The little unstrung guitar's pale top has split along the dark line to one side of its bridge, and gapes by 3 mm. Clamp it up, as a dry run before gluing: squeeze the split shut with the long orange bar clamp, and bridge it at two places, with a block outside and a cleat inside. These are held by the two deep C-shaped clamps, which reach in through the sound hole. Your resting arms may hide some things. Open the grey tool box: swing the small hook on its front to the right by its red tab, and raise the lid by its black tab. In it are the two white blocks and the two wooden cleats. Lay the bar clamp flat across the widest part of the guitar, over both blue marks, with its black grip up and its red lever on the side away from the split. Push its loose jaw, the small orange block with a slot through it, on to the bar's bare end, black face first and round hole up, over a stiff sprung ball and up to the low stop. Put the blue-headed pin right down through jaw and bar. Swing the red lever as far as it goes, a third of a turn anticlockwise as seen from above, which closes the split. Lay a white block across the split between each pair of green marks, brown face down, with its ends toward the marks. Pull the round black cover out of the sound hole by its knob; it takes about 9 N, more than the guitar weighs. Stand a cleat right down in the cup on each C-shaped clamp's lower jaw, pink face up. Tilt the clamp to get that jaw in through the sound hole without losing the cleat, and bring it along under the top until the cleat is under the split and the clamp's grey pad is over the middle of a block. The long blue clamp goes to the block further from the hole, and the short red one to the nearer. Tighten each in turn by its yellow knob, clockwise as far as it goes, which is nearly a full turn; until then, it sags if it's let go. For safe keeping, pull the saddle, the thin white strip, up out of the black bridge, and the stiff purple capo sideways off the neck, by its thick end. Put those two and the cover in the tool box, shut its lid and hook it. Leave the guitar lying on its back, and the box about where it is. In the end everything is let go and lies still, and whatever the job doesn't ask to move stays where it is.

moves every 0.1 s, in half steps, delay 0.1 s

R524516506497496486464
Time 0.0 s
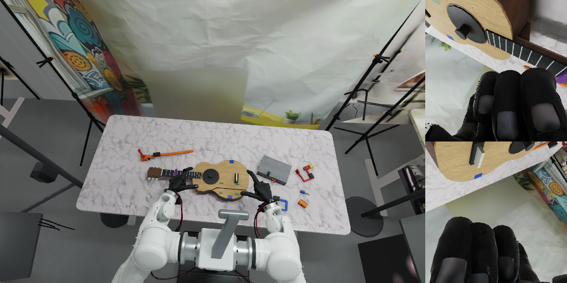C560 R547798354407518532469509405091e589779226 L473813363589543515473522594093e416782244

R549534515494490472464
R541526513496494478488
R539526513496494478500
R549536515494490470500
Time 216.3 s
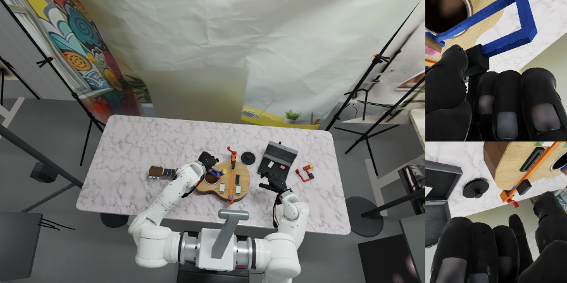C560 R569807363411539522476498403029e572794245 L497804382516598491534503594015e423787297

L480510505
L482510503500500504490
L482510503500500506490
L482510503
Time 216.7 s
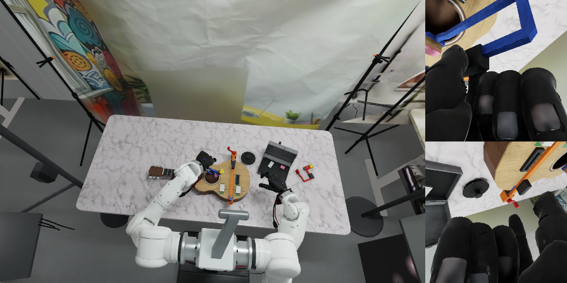C560 R569807363411539522476498403029e572794245 L494805383514599492535503594015e420786296

L482510503500502504490
L486508501
L492508499
L496506498
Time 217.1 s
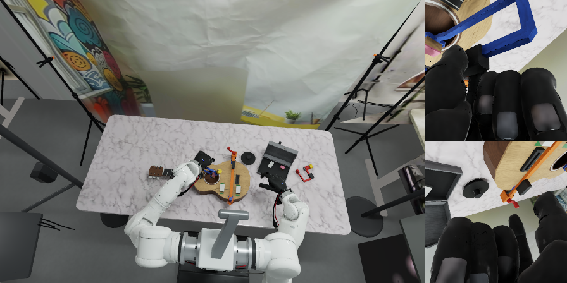C560 R569807363411539522476498403029e572794245 L491805384512599493535502594015e419786296

L498504498
L498504498
L496504498
L498504498
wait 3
L504514498500500506490
L510526495503500510490
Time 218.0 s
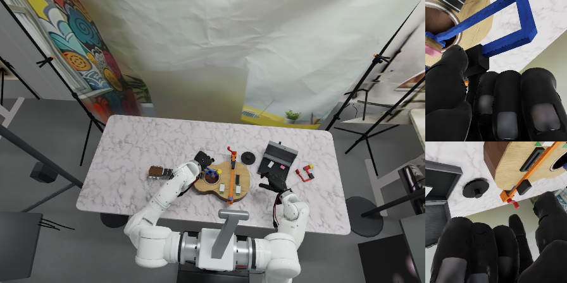C560 R569807363411539522476498403029e572794245 L491806384512599492535503593015e419785296

L518530493503500508490
L519528491503500508490
L519530491503500510490
L521528491503500510490
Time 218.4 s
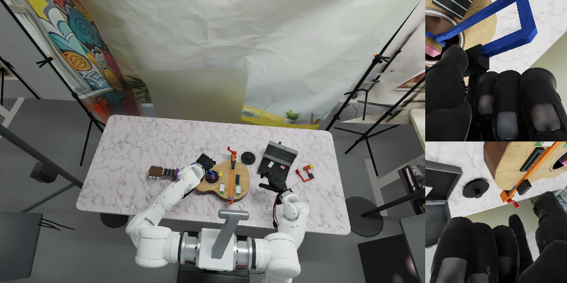C560 R569807363411539522476498403029e572794245 L493812383503600495535504594015e421787296

L523524490
L527522490
L529518490497500490490
L531518488495502484490
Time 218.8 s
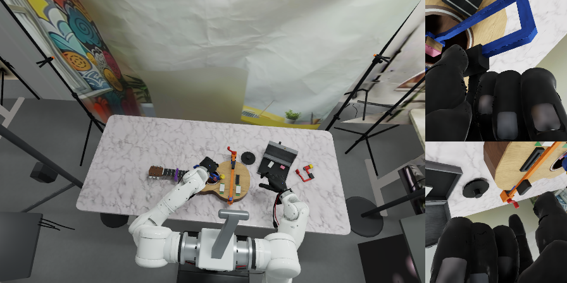C560 R569807363411539522476498403029e572794245 L497817381501600496534504594015e423788295

L527514490495500484490
L527512490495498484490
L531508490495500484490
L531506490493500484490
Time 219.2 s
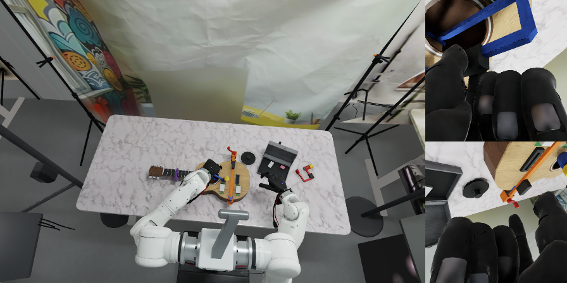C560 R569807363411539522476498403029e572794245 L503820379511599492535504593015e425790293

L531504490493500484490
L531504490495500482490
L531506490495500484490
L529508490495498486490
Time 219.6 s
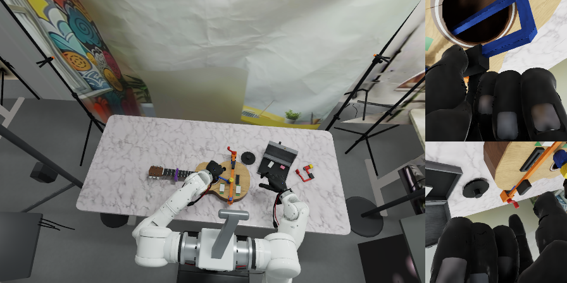C560 R569807363411539522476498403029e572794245 L509822376522597487536504593015e427791291

L522512493493500478490
L514516493490502473490
L500520498488504475490
L498522496488506475490
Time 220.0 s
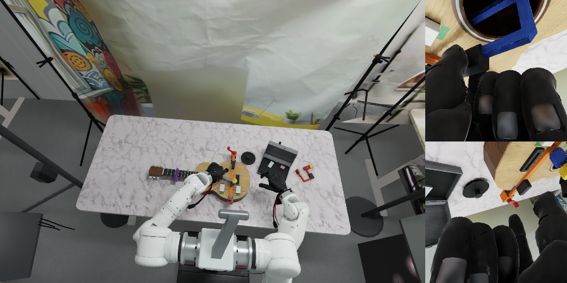C560 R569807363411539522476498403029e572794245 L514824375536592483538503593015e428792289

L506514494493508482490
L515508485495512490490
L523498486498514496490
L522496495500512502490
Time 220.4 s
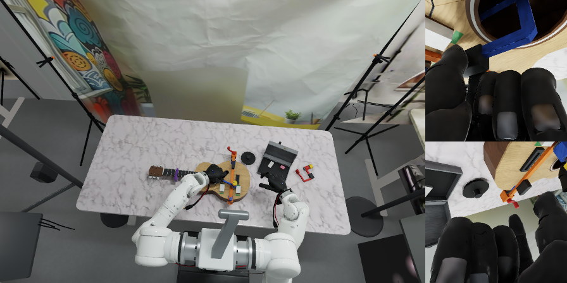C560 R569807363411539522476498403029e572794245 L516827372546585473546504589015e427792288

L522492496502510502490
L516494497502506500490
L512496499502506500490
L514494499502508502490
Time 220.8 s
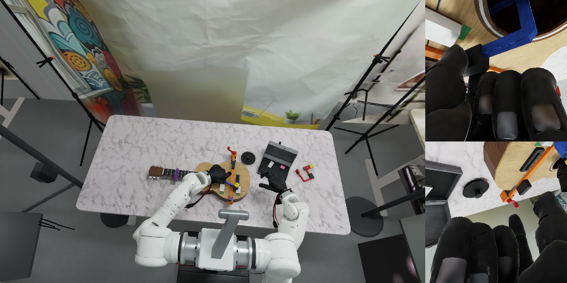C560 R569807363411539522476498403029e572794245 L519827371543585471551504586015e428792290

L518492499502508502490
L518492499502508502490
L516494499502506502490
L510494499
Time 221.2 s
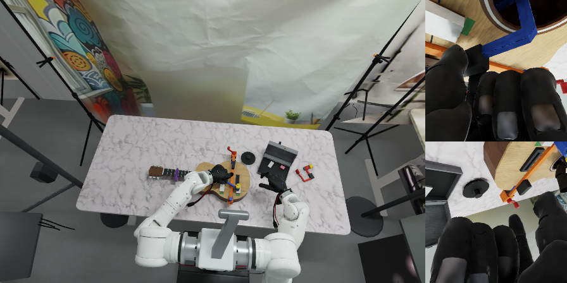C560 R569807363411539522476498403029e572794245 L521826370540586469555504583015e429791292

L506496500
L502496502
L502496502
L504496502
L502496502
L502496500
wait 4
L502496498
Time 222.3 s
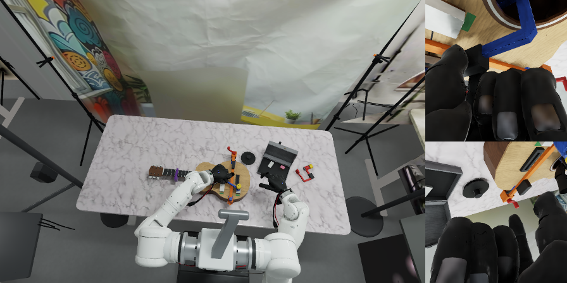C560 R569807363411539522476498403029e572794245 L522825370540587469556504583015e429791293

L502494498
L504494496
L504494496
L502496498
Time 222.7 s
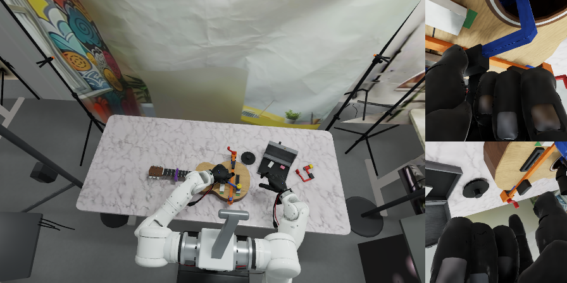C560 R569807363411539522476498403029e572794245 L523824370539587470556504583015e429791293

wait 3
R498498504e502500504
R493490515506498498500e507502510
R484476531514494493500e511504521
R473462548519492491500e516504531
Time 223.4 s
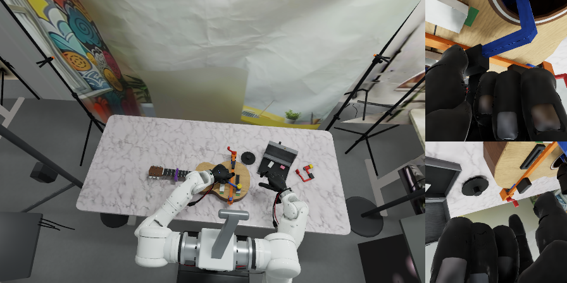C560 R569806364411540522476499403029e572794246 L523824370539587470556504583015e429791293

R464448559525490488500e521504541
R452436563531486486500e525504548
R440426566537482483500e528502556
R430416567541480481500e532498564
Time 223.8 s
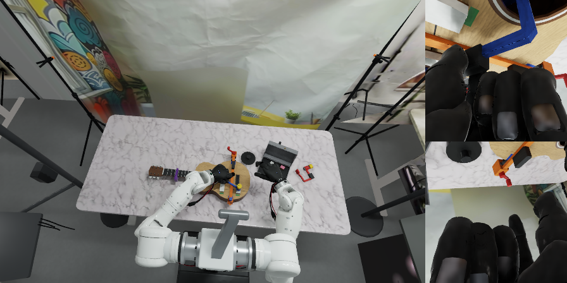C560 R561794377413544523486522404029e577795255 L523824369539587469556504583015e429791293

R418406562545476481500e535494570
R407400552549472479500e537488574
R398402539550470474500e539482577
R391406521552468472500e539476577
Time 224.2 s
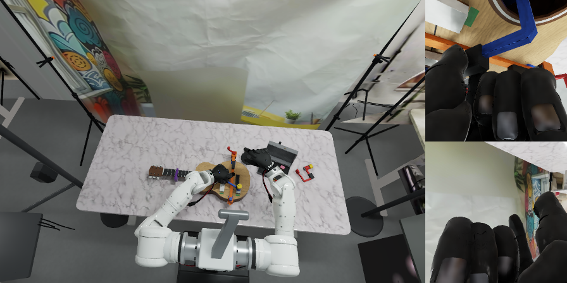C560 R546777388416549524504550414029e583794267 L523824369539587469556504583015e429791293

R386414504552462472500e541470577
R389428488550458471500e543462577
R394446475550458469500e543454575
R401466461548456465500e543448571
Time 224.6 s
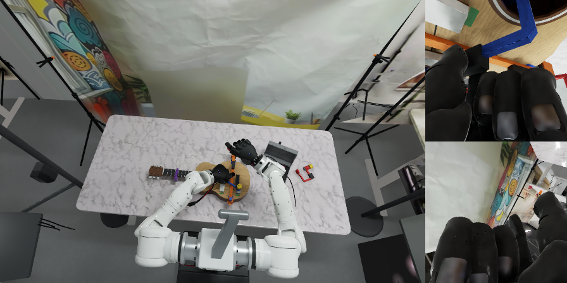C560 R521757389422558523541576449029e593786285 L523824369540587469556504583015e429791293

R414490450542454463500e543442565
R434510446537454461500e540436559
R454532445531454458500e540434553
R476548447525456456500e539430545
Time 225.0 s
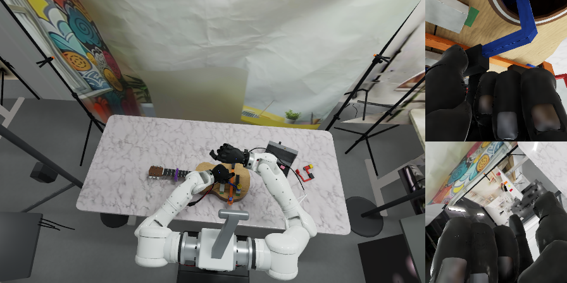C560 R505756378433572519571569492029e601774298 L523824369540587469556504583015e429791293

R501558452521460456500e537430536
R525564456515462457500e536430528
R543564461509466457500e534432522
R560564470503472458500e531434514
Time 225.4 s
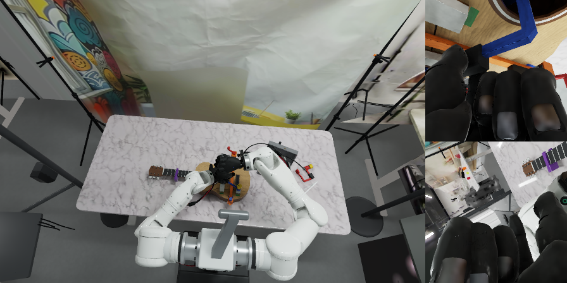C560 R505766368450586514586546521029e608762305 L523824369540587469556504583015e429791293

R570558475499478460500e529438508
R579550479498482464500e526444502
R581542480496484466500e524450498
R579534485494488470500e520454497
